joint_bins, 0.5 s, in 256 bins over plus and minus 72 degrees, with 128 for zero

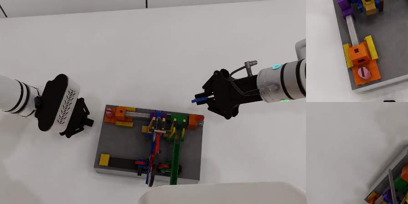R joints 23 87 -105 -95 79 63 97, 361 -89 164, 25 63 -73, -88 -17 -45, 5. L joints -45 -90 -53 -49 -96 59 -65, 387 152 35, 8 -46 -88, -86 41 -29, 0. Camera 87 33 753, 42 -4 -91, -10 -100 0

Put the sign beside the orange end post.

136 143 131 144 136 125 146 0 128 128 128 128 128 128 128 0
